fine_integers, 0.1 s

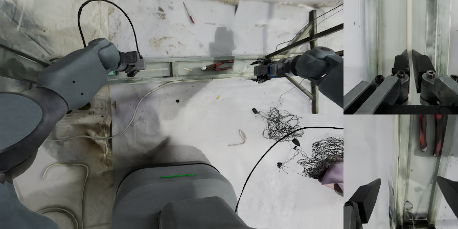R 528 -415 152, 15 3 -99, 97 17 15, 73. L 543 169 59, 9 -34 -94, -99 -9 -7, 6. Camera 338 141 859, -3 -18 -98, -1 -98 18
52809,-41476,15234,19567,23273,1850,7294,54342,16909,5855,21378,-19820,4506,611

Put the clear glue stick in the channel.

52816,-41470,15224,19571,23274,1847,7360,54877,17871,2728,21445,-19834,4436,0
